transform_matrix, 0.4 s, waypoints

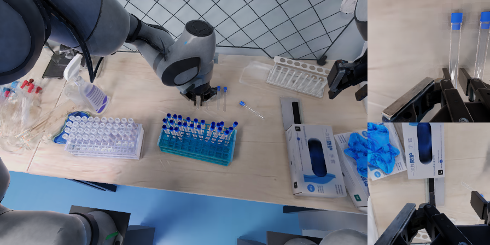R 373 -310 298, 0 0 -100, -1 100 0, 54. L 494 33 14, -1 0 -100, 1 -100 0, 20. Camera 73 -2 718, 42 10 -90, 12 -99 -6
right matrix: -1.000 -0.007 -0.001 0.373 -0.007 1.000 0.001 -0.310 0.001 0.001 -1.000 0.298; gripper: 0.054
left matrix: 1.000 0.005 -0.006 0.494 0.005 -1.000 0.000 0.033 -0.006 0.000 -1.000 0.014; gripper: 0.020

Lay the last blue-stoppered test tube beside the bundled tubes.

right matrix: -1.000 -0.008 -0.001 0.373 -0.008 1.000 0.002 -0.310 0.001 0.002 -1.000 0.298
left matrix: 1.000 0.020 -0.004 0.495 0.020 -1.000 0.001 0.029 -0.004 -0.001 -1.000 0.052
